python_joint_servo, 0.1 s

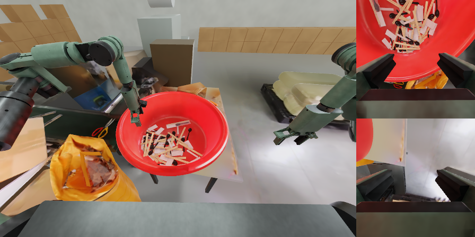R joints 148 -40 -93 -116 104 143 73, 395 -457 324, -1 0 -100, 2 -100 0, 75. L joints -11 60 -12 -100 -103 94 -4, 523 211 346, 0 -1 -100, -99 -11 0, 75. Torso joints 597. Base. Head 0 45. Camera 105 1 766, 71 3 -70, 2 -100 -2
right.servo_j([2.585, -0.695, -1.630, -2.019, 1.824, 2.488, 1.274])
right.gripper.move(0.075)
left.servo_j([-0.185, 1.051, -0.210, -1.749, -1.797, 1.641, -0.066])
left.gripper.move(0.075)
torso.move(0.597)
base.move(0.000, 0.000, 0.000)
head.move(0.000, 0.782)

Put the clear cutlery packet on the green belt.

base.move(0.008, -0.006, -0.019)
